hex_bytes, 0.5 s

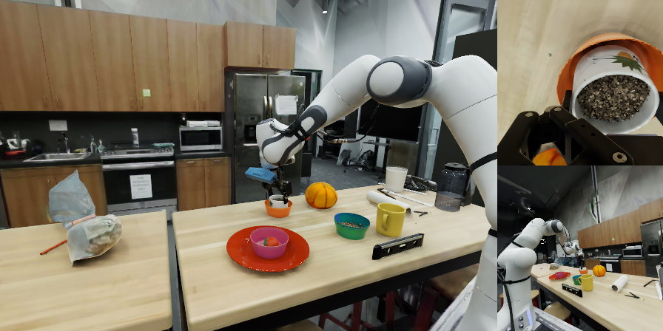R 126 387 984, 19 97 16, -67 1 74, 80. Camera 450, 0 24 97, 100 0 0

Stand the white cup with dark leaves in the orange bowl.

81F7F88668008008007E4
